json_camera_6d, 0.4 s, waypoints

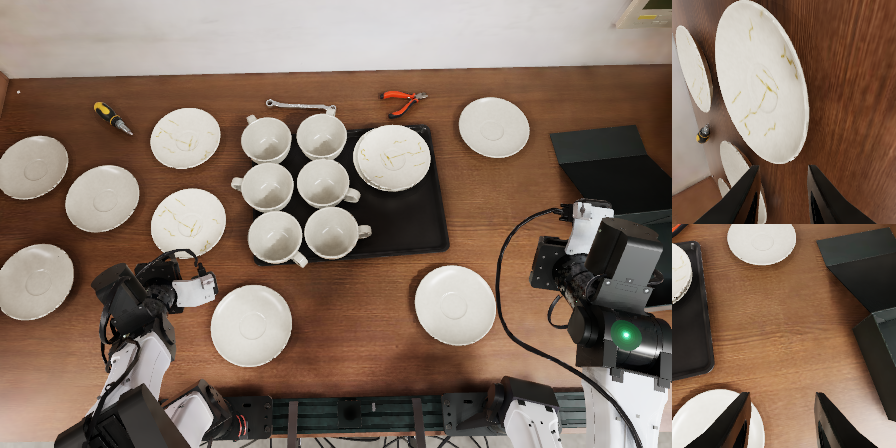R 335 33 707, 15 -35 92, 99 13 -11, 35. L -316 77 891, -7 -46 88, 5 88 47, 28. Camera 920, -1 -35 -94
{"right": {"position": [0.335, 0.033, 0.707], "rotation": [0.085, -0.927, -0.366, 0.985, 0.133, -0.108], "gripper": 0.035}, "left": {"position": [-0.316, 0.077, 0.891], "rotation": [0.997, -0.073, 0.036, 0.048, 0.884, 0.465], "gripper": 0.028}}

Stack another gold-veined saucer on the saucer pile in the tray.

{"right": {"position": [0.335, 0.033, 0.707], "rotation": [0.085, -0.927, -0.364, 0.985, 0.133, -0.108], "gripper": 0.036}, "left": {"position": [-0.307, 0.079, 0.910], "rotation": [0.999, -0.044, 0.000, 0.039, 0.891, 0.453], "gripper": 0.028}}
